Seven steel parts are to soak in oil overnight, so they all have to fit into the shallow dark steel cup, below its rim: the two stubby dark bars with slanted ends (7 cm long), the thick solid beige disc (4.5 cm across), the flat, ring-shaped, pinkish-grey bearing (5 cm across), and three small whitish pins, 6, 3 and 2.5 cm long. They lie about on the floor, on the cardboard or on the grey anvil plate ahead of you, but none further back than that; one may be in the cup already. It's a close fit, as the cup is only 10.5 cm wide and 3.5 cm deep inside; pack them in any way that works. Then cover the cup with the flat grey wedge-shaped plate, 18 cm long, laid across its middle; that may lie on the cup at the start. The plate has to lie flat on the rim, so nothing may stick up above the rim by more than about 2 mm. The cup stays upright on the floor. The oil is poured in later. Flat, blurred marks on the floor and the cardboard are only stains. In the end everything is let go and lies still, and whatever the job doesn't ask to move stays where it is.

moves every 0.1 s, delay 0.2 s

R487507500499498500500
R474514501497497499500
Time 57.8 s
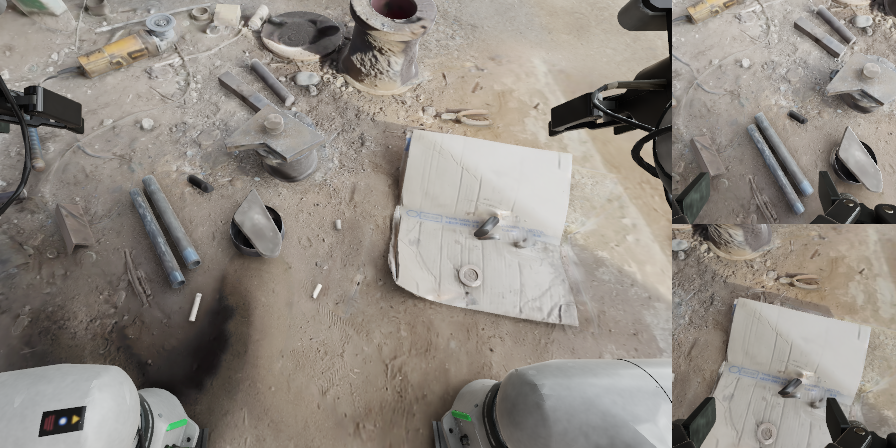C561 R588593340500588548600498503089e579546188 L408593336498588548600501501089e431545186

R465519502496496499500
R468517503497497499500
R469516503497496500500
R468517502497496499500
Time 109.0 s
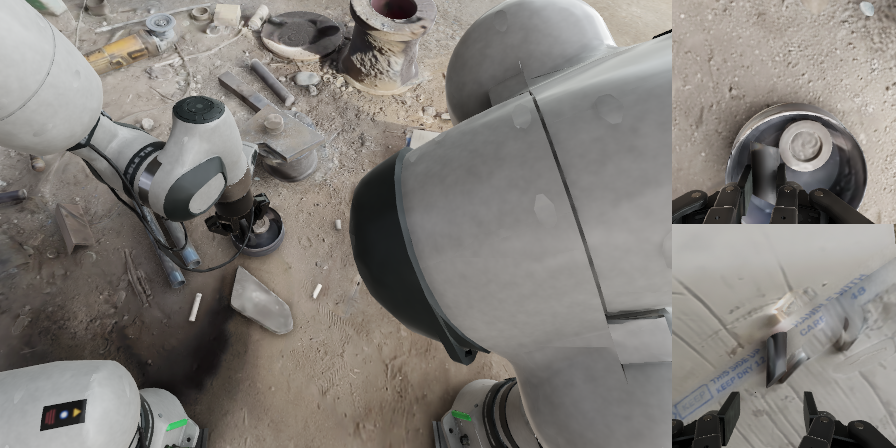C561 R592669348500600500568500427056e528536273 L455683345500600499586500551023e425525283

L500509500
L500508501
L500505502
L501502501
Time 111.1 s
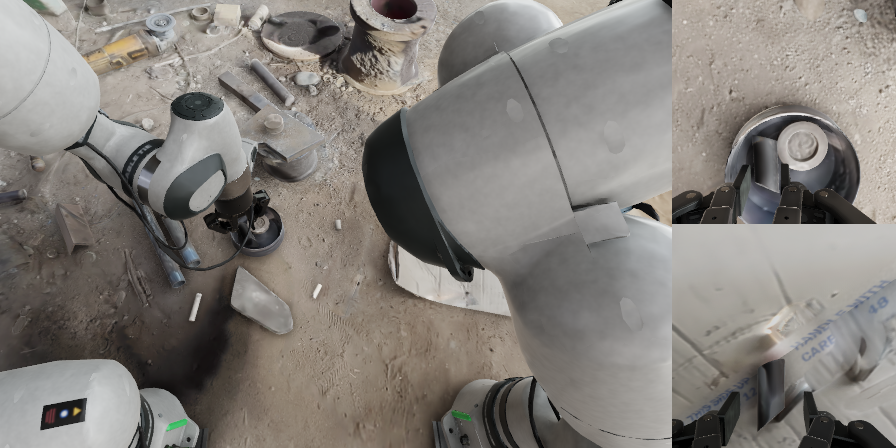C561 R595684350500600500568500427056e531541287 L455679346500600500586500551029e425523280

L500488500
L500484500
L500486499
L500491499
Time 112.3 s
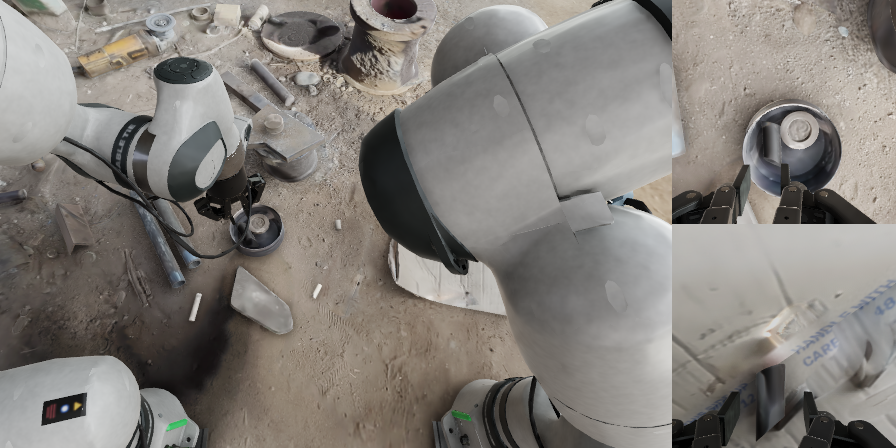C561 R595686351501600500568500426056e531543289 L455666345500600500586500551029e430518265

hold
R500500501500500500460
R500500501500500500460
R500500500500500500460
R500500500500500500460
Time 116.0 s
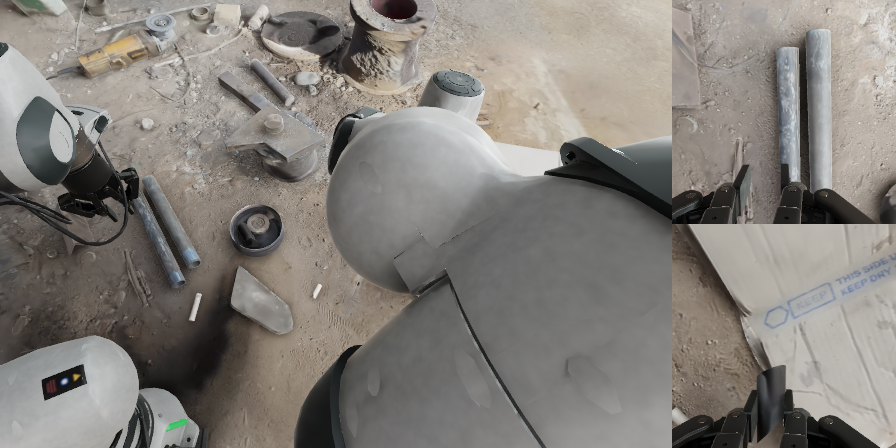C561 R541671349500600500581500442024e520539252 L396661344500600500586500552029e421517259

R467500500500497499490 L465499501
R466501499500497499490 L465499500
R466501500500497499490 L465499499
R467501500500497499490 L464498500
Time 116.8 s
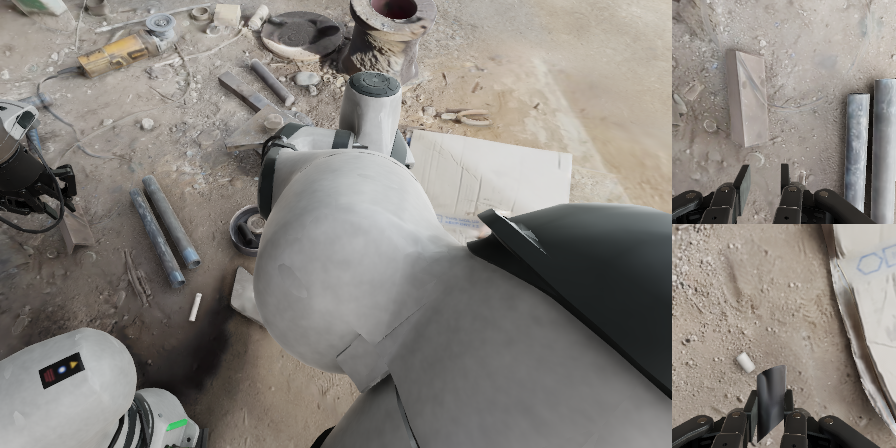C561 R513671347500600500587500451024e516543246 L368659343500600501586500552029e414518264

R466502499500497499490 L478500500
R466501500499497500490 L493501500
R467501501500497499490
R467501501500497499490
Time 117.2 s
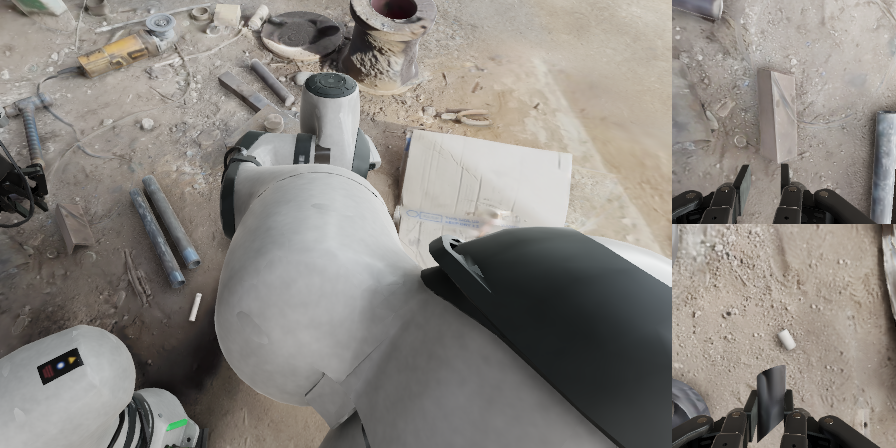C561 R498671347500600500590500456024e514545244 L358659343500600500586500551029e410519266

R466501500500496499490 L498501499
R466502499499496499490 L498501499
R470502501499497499490 L498501500
R475502502
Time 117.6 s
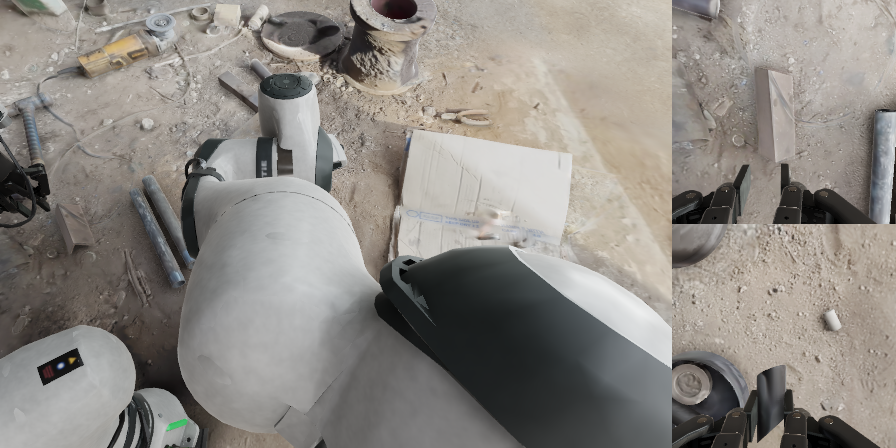C561 R484671346500600501592500462024e511549244 L358659343500600500586500551029e410519266

R480502501500498499490
R490502500
R492501500
R492501501499499500490
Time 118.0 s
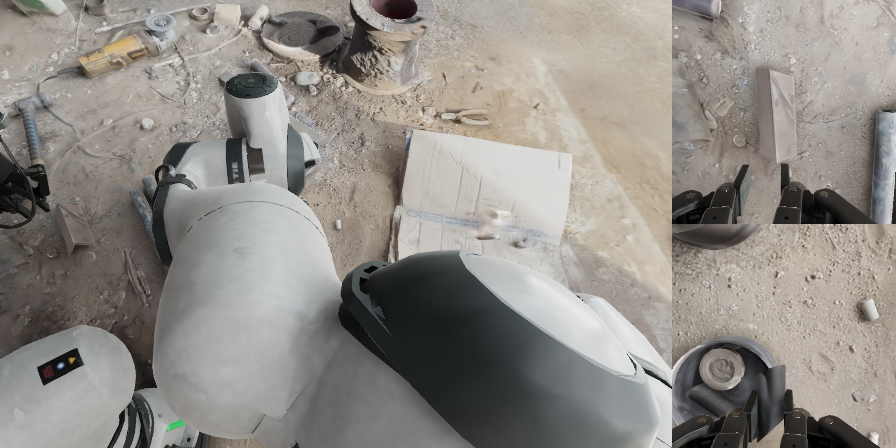C561 R474672346500600500594500465024e509552245 L358659343500600500586500551029e410519266

R489501501
R491502501e494508501
R494502501e494508499
R492502500500499499490
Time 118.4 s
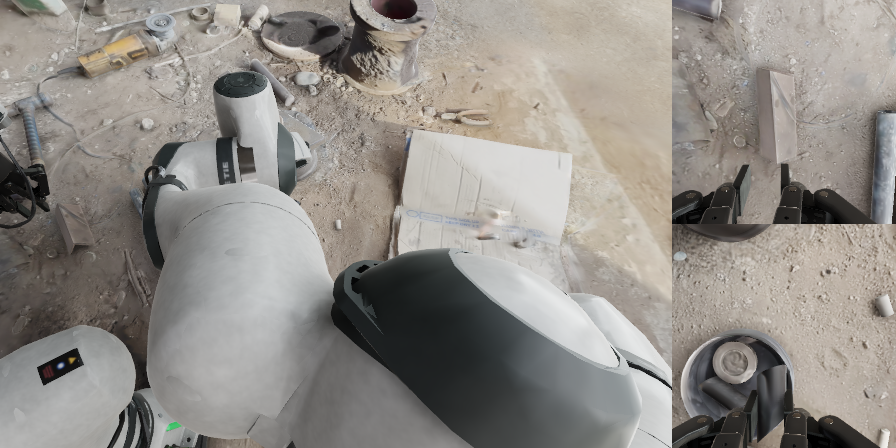C561 R470671346499600500594501466024e508552245 L358659343500600500586500551029e410519266

R493501499
R493501499
R497501500
hold
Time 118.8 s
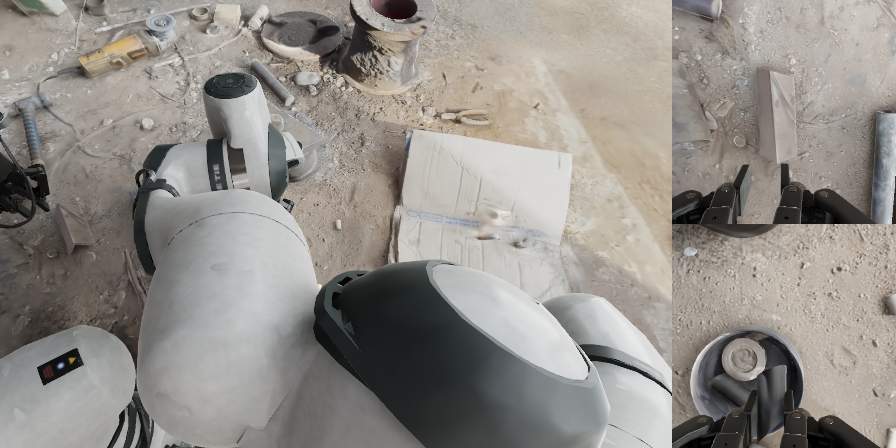C561 R467672346500600500595500467024e507554245 L358659343500600500586500551029e410519266

R501502501
R501502501
hold
hold
hold
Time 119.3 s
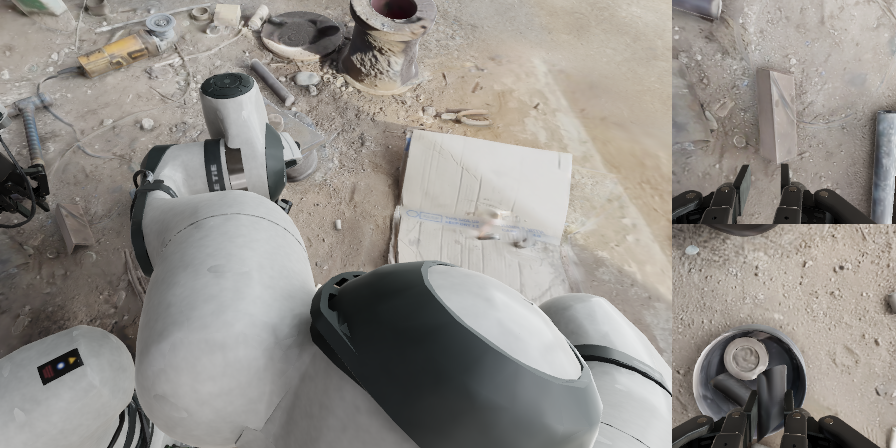C561 R467672346500600500594500467024e507555245 L358659343500600500586500551029e410519266

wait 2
R500508500500496500490
R500516499500493500490
R500522500500495500490
R500519501
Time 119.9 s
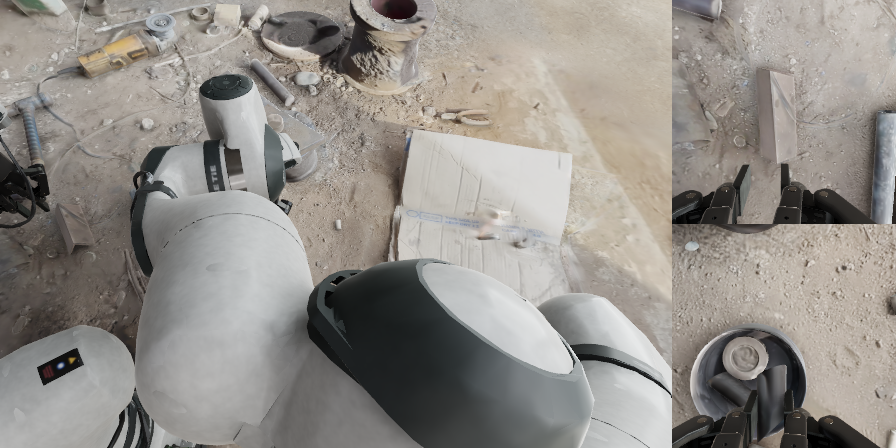C561 R467674346501600500596499471024e506556245 L358659343500600500586500551029e410519266

R499511501
R499508501
R499508500
R500510501
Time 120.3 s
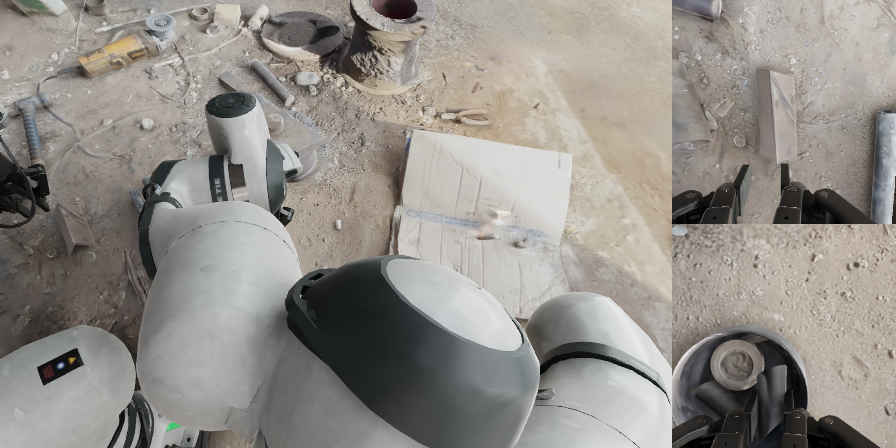C561 R467680346501600499596499473024e504559247 L358659343500600500586500551029e410519266

R500506501
R499505501
R499505500
R500508500
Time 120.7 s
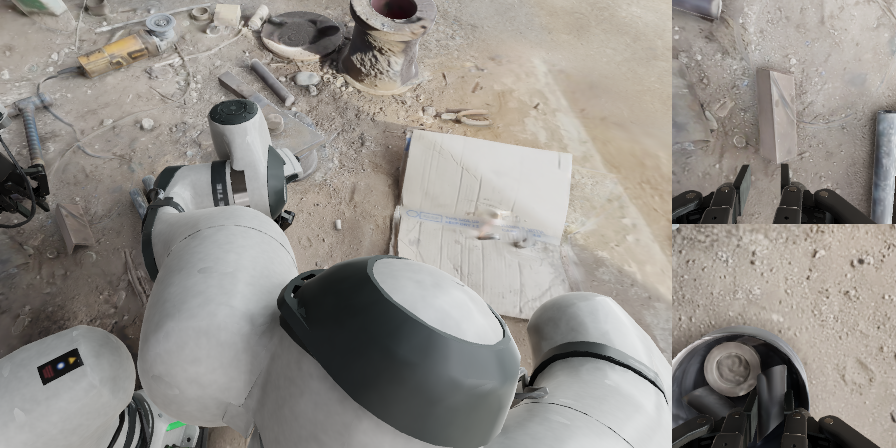C561 R467683346501600499596499473024e503560247 L358659343500600500586500551029e410519266

R500508501
R500504501
hold
hold
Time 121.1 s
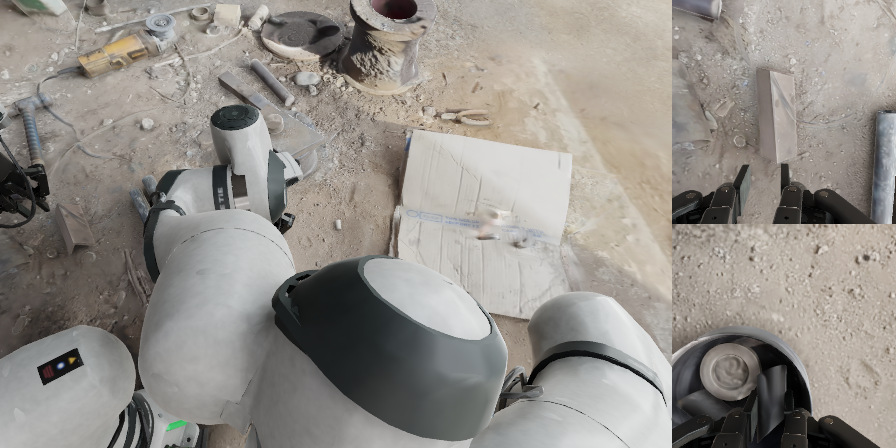C561 R467686346501600499596499473024e503561248 L358659343500600500586500551029e410519266

hold
R500500500500500501514
R500499500500500500505
R500499500500500500505
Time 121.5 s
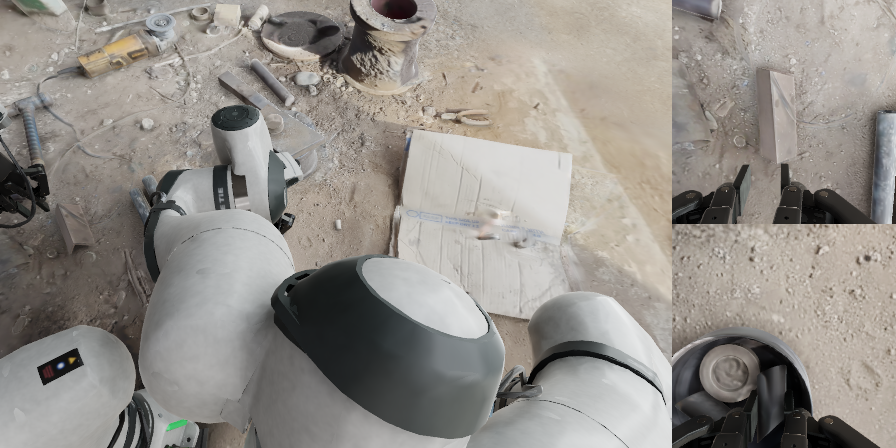C561 R467686346501600499596499473024e503562248 L358659343500600500586500551029e410519266

R502499499
R501476499
R500453499
R499442503
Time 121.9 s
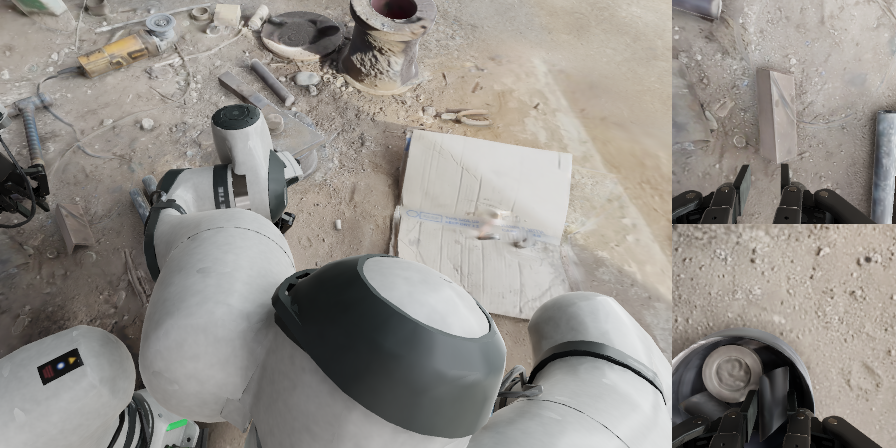C561 R467685346501600500596499473028e503560248 L358659343500600500586500551029e410519266

R501450509500498500500
R504468519500496499500
R501475522500495499500
R500478526499495500500
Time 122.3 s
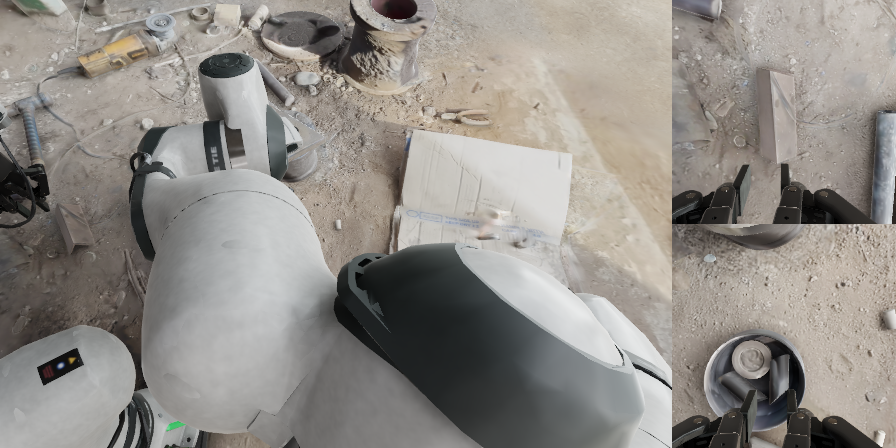C561 R468665349500600500597500475028e509552247 L358659343500600500586500551029e410519266

R500479528500494500500
R500480528499494500500e498504519
R500482528500494499500
R501485530500494499500
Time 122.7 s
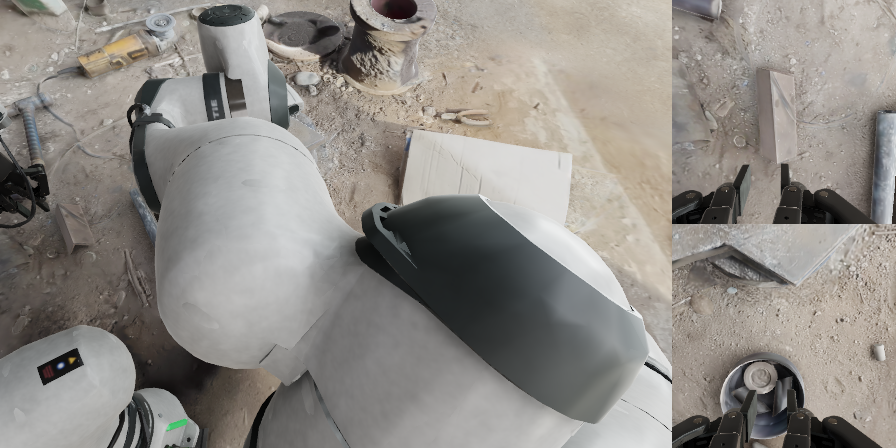C561 R468655360500600500599500483028e509551253 L358659343500600500586500551029e410519266

R501487531500494499500
R500489531499494500500
R500490533499493500500
R500492533500493500500
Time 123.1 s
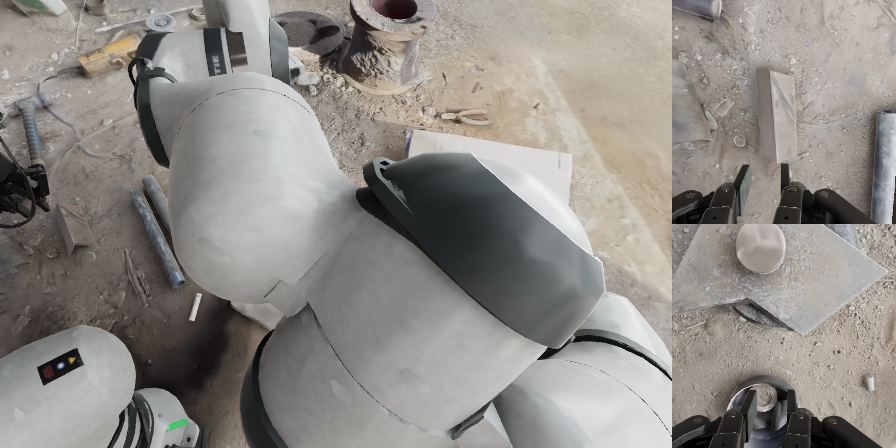C561 R469649372500600500600500492028e509553262 L358659343500600500586500551029e410519266

R499492533500493499500
R498496519500496499500
R498496517499497499500
R499496517500496500500
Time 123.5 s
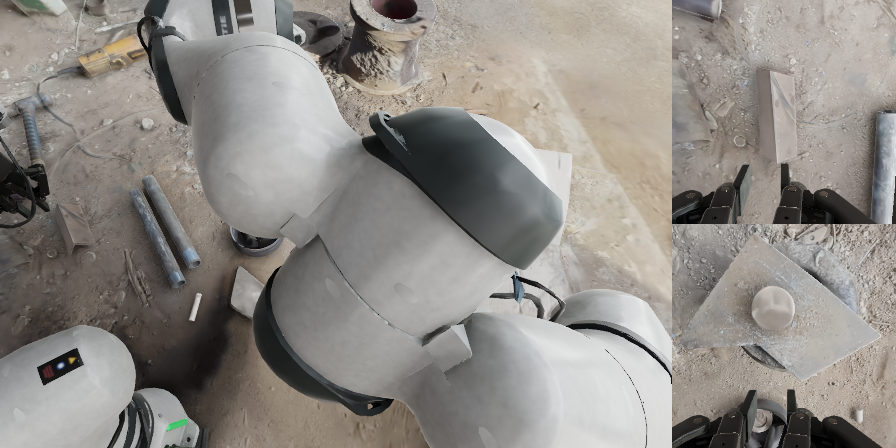C561 R470645385500600500600500501028e510556273 L358659343500600500586500551029e410519266

R500494521500496500500
R501498513
R498499509500498499500
R497498508
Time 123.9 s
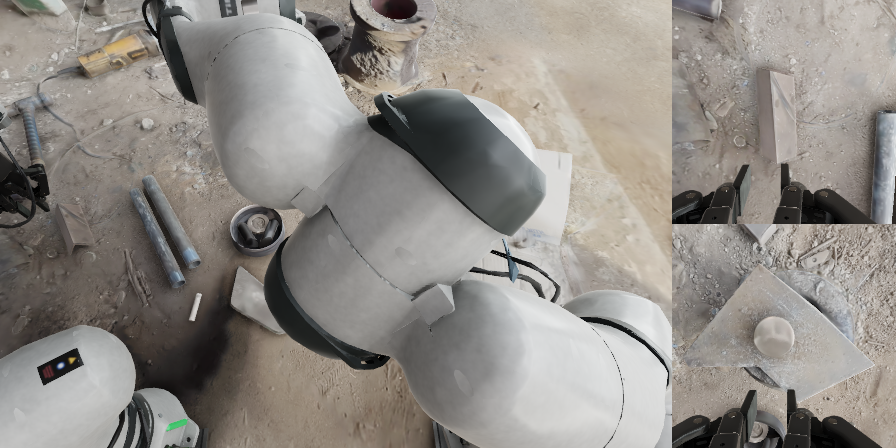C561 R471643392500600500600500505028e511559280 L358659343500600500586500551029e410519266

R499498511500498500500
R500498509
R499499507499498500500
R497499506
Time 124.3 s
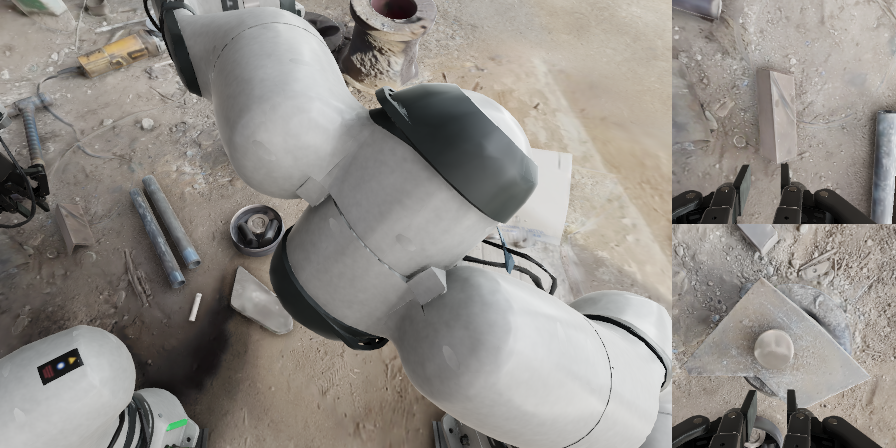C561 R471642396500600500600500508028e511561284 L358659343500600500586500551029e410519266

R499499508500498499500
R499499508
R499500503
R498501501
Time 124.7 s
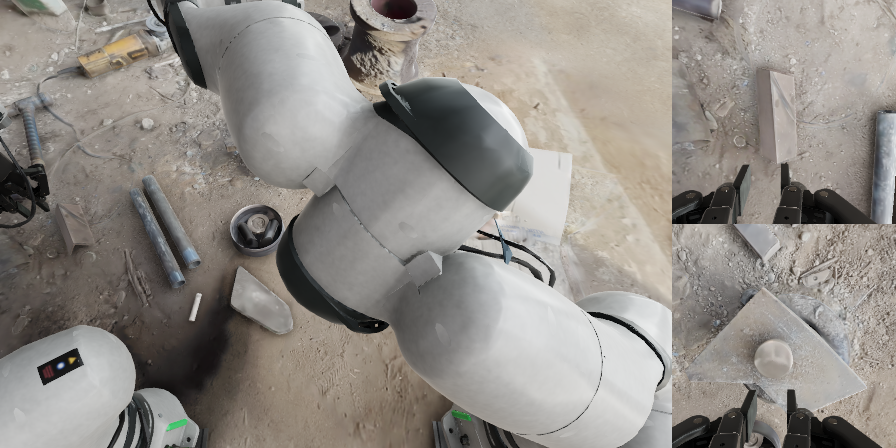C561 R471641399500600500599500510028e512562287 L358659343500600500586500551029e410519266

hold
hold
hold
R499507504500500500540
R498513508500500500540
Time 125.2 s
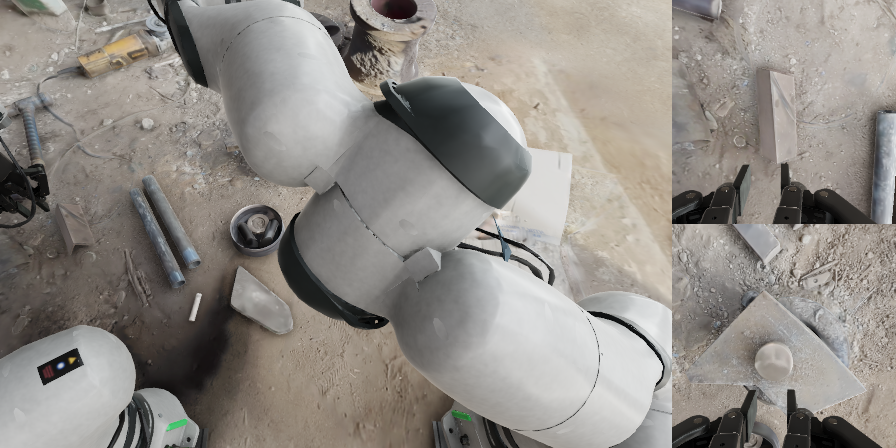C561 R470641399501600500599499511028e512563287 L358659343500600500586500551029e410519266

R498517510500500500537
R497517510500500501528
R497516507500500501519
R497516506500500501510
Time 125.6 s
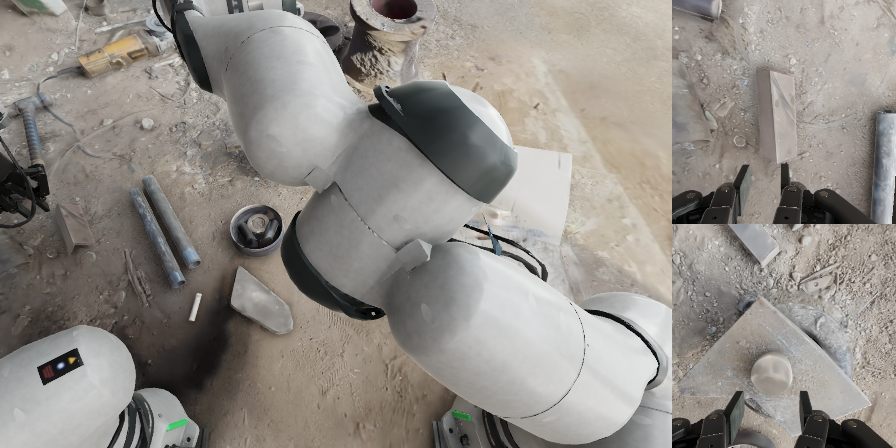C561 R470647402501600499599499511054e512566290 L358659343500600500586500551029e410519266

R498514504
R498511502
R499508501
R498508500
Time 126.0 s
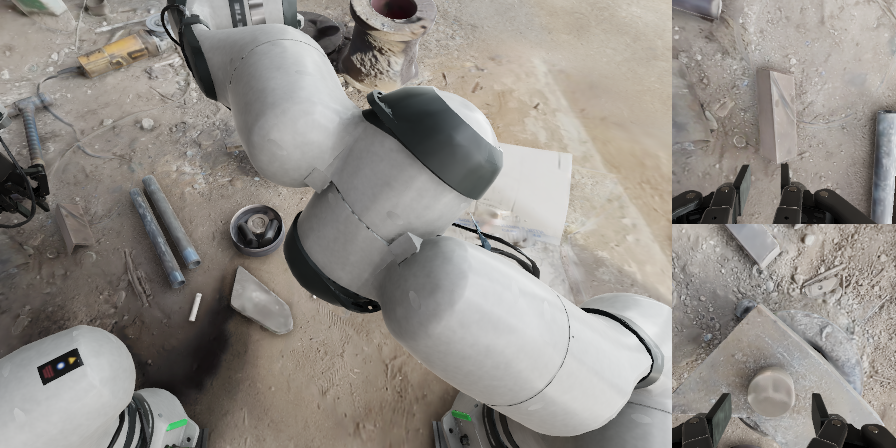C561 R470652403501600499599500510069e512570293 L358659343500600500586500551029e410519266

R499509500
R499508500
R499508501
R499506500
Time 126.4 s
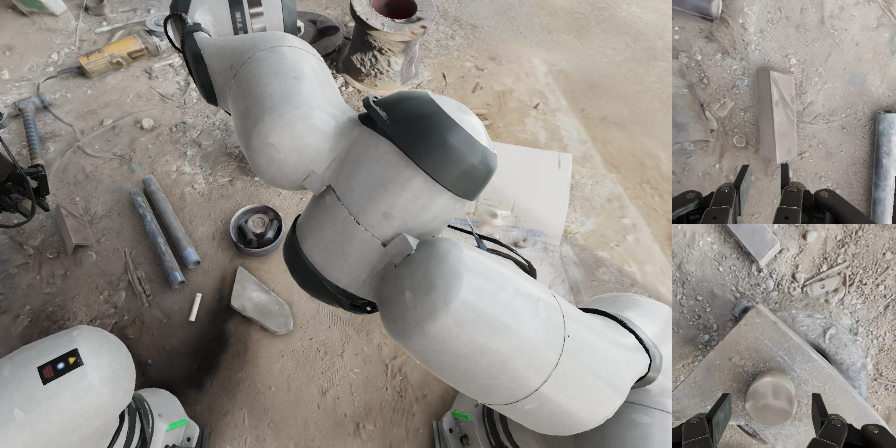C561 R470656404500600499599500510069e512571293 L358659343500600500586500551029e410519266

R499504500
hold
hold
hold
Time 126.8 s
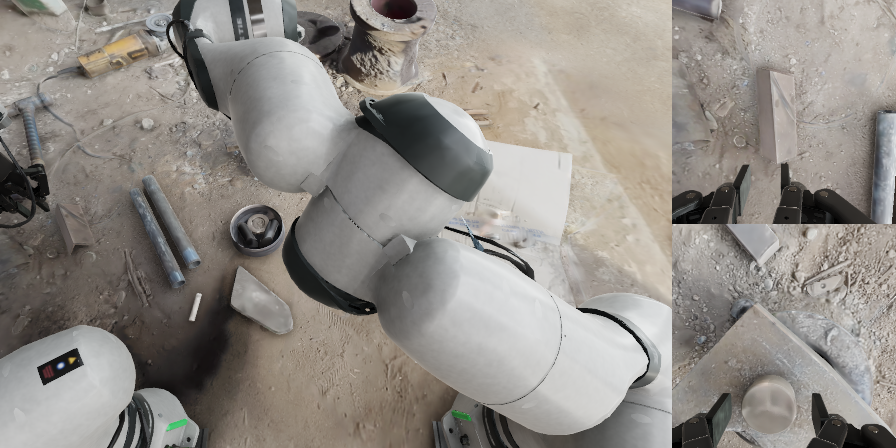C561 R470658404500600499599500510069e511572293 L358659343500600500586500551029e410519266

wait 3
R500499500500500500460
R500499500500500500460
R500500500500500500460
R500500500500500500460
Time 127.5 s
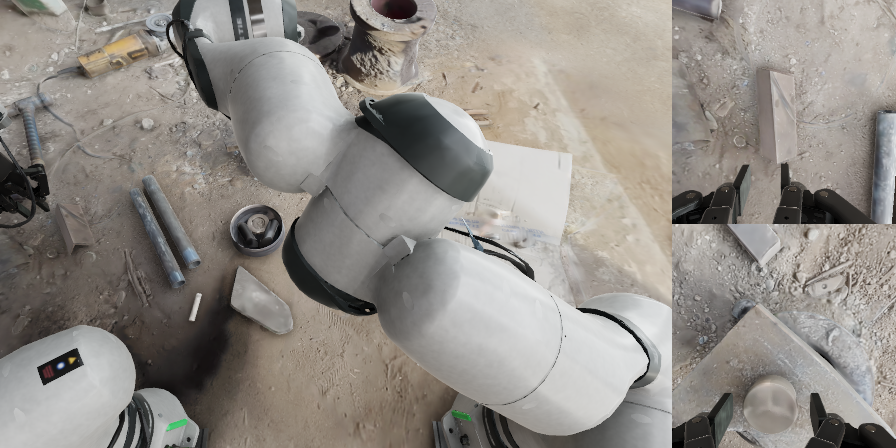C561 R470658404500600499599500510061e511572293 L358659343500600500586500551029e410519266

R500500500500500500460
R501500501500500499460
R501500501500500499460
R501500501500500499460
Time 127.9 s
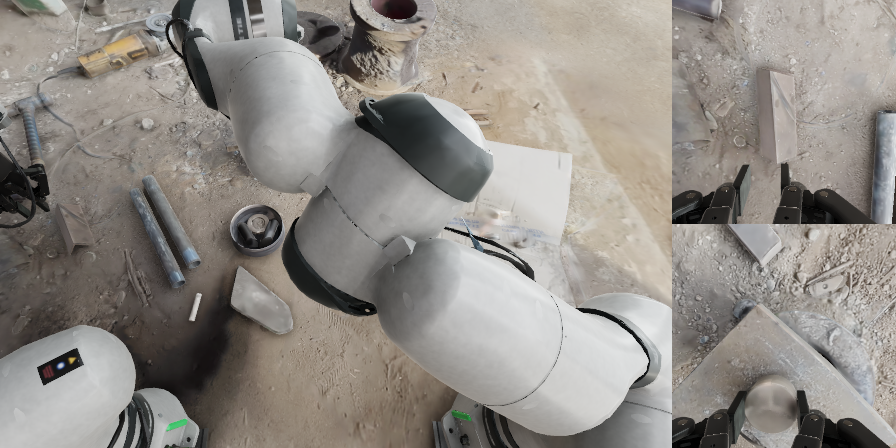C561 R469658403500600499599500510045e511571293 L358659343500600500586500551029e410519266

hold
hold
hold
hold
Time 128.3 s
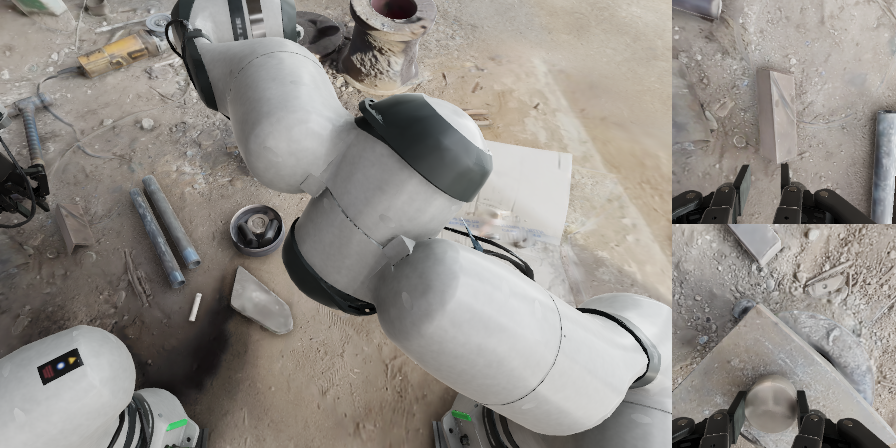C561 R469658404500600499599500511045e511572293 L358659343500600500586500551029e410519266

R500478499
R500456498
R495456483
R493475472
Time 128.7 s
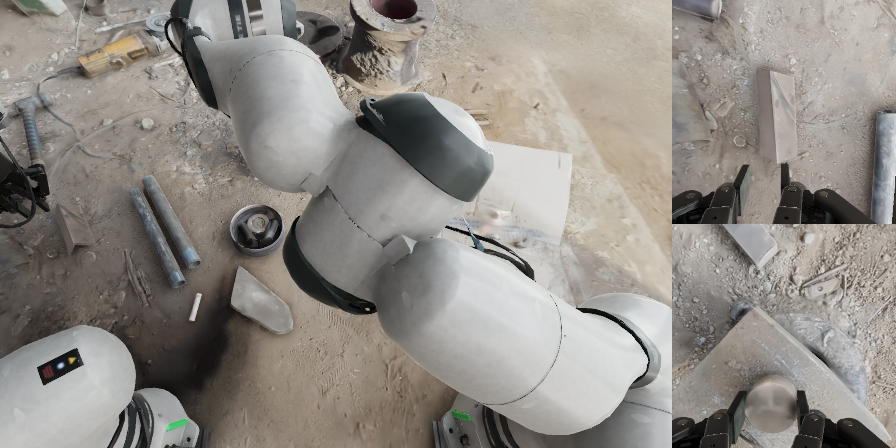C561 R470654404501600500599499511045e511571292 L358659343500600500586500551029e410519266

R493504465
R492509466501501500490
R494506466
R494504467
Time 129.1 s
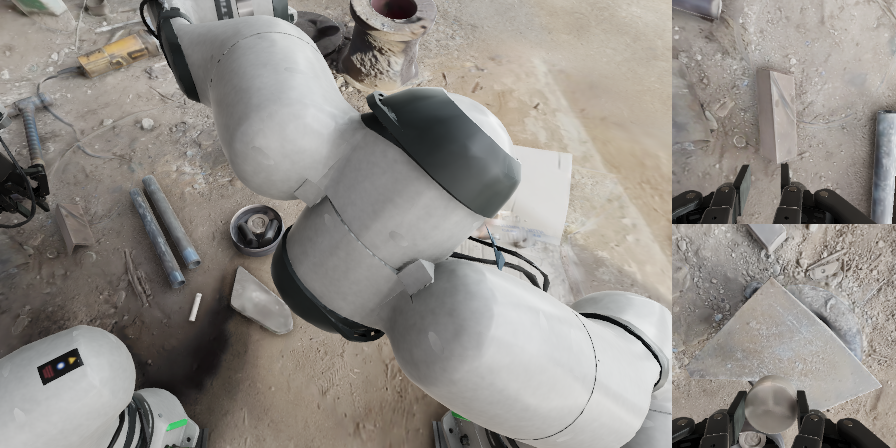C561 R468646394502600499599498510045e510563284 L358659343500600500586500551029e410519266

R494506467500501501490
R493507466
R494508467e495493468
R494509467501501501490e496495469
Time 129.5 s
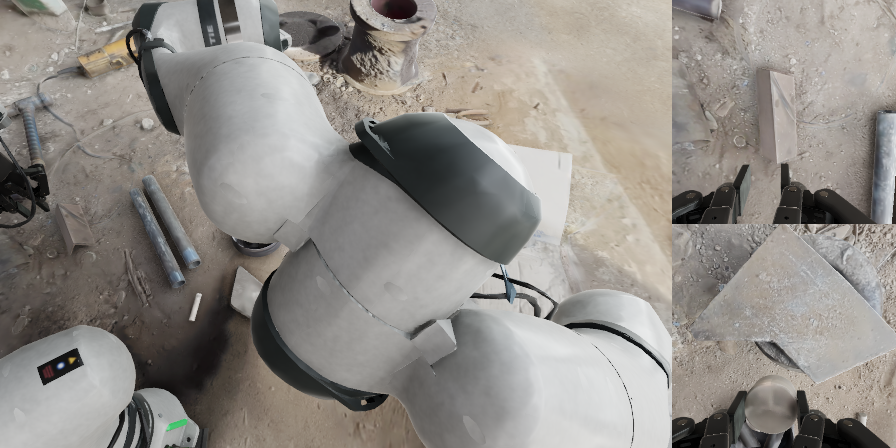C561 R465649381501600499600499509045e508558272 L358659343500600500586500551029e410519266

R494514470
R494518471
R495522475499501501490
R495524478
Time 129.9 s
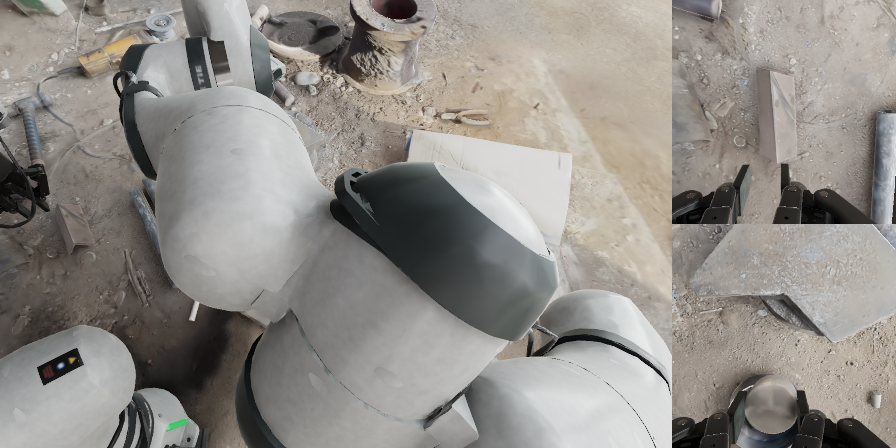C561 R463654369502600500600498508045e506557261 L358659343500600500586500551029e410519266

R495524482
R495521485
R496517486
R497509492
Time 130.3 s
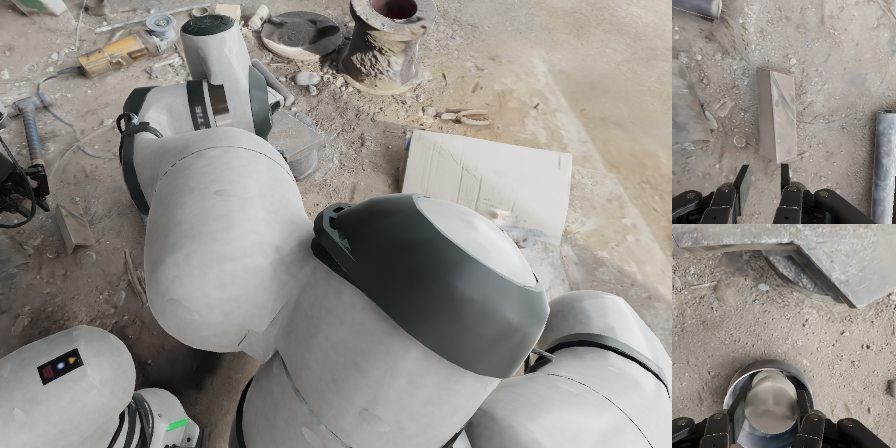C561 R462662361502600499600498507045e505557257 L358659343500600500586500551029e410519266

R498507493500501501490
R497507493
R497509492
R497508493
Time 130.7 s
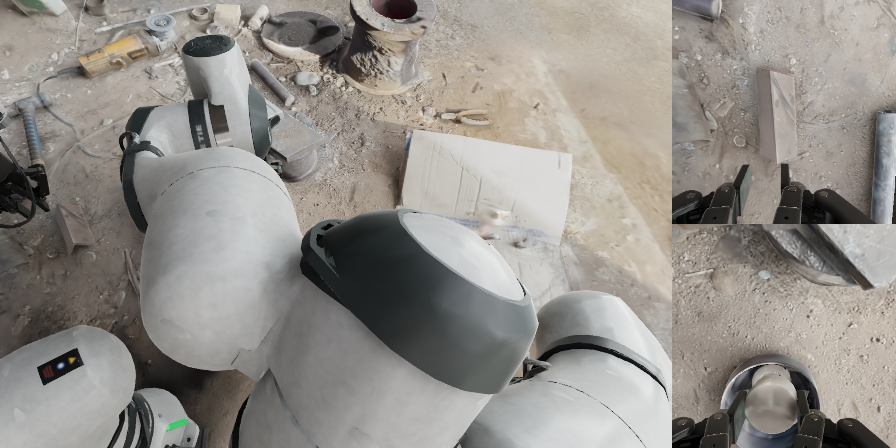C561 R462667358501600499600499506045e504559254 L358659343500600500586500551029e410519266

R497506494
R497505494
R497506494
R498506494
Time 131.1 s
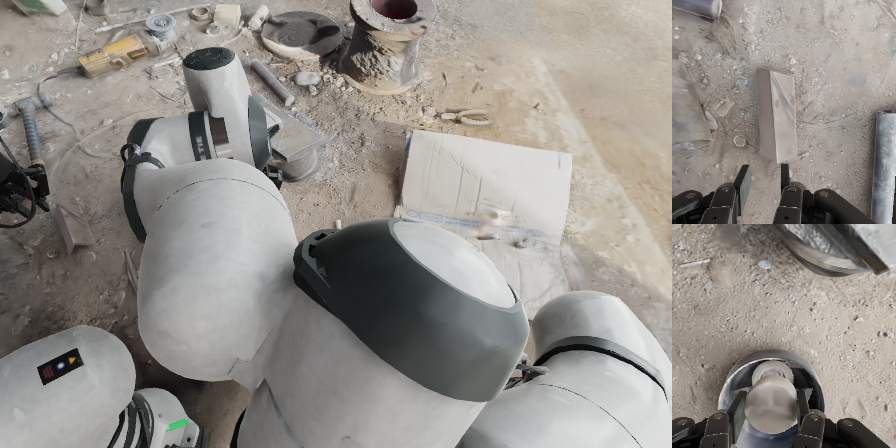C561 R461670356501600499600499506045e504559253 L358659343500600500586500551029e410519266

R498504496
R498501497
R498499498
R498499498
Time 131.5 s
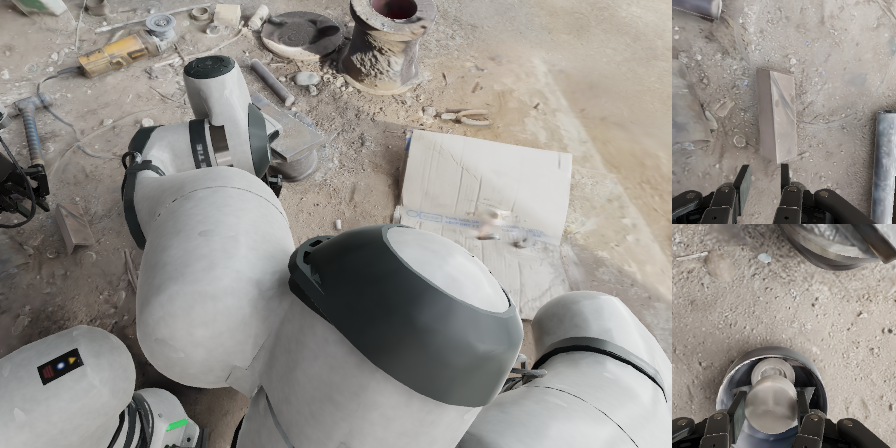C561 R461672354501600499600499506045e504560253 L358659343500600500586500551029e410519266

R498499498
R498499498
R499499498
hold
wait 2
